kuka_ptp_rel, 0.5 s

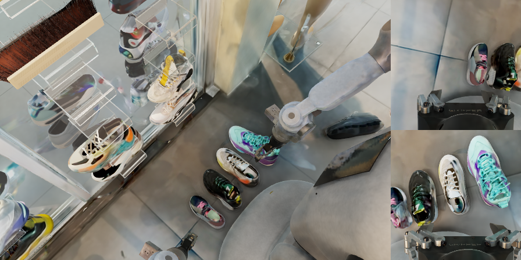R joints -22 36 -68 99 126 -7 45, 243 -207 269, 2 11 -99, -26 -96 -11, 103. L joints 28 -29 60 -93 -119 21 -20, 243 233 268, 1 -34 -94, 20 -92 33, 75. Camera 190 265 1355, 28 -31 -91, -75 -67 0

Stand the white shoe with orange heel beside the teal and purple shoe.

END
